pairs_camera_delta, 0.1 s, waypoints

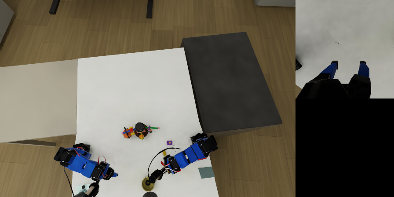R 100 322 769, -6 37 93, -51 -81 29, 51. L -175 336 734, 5 35 94, 86 46 -21, 45. Camera 894, -1 -33 -94

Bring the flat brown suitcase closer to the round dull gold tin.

R: position x=+0 y=+18 z=-1 rotation rx=+0.3 ry=-0.6 rz=-3.3 grip=-10 | L: position x=+0 y=+0 z=+0 rotation rx=+0.0 ry=-0.4 rz=-0.8 grip=+1
